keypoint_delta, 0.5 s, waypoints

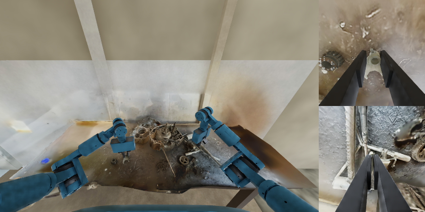R 292 624 513, 0 100 0, -83 0 -56, 3. L -239 664 451, 0 100 -1, 98 0 18, 22. Base. Camera 697, 0 49 87, 100 0 0

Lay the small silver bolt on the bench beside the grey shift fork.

R499505501499500495502500507 L500505500493499500508499502 B500500500
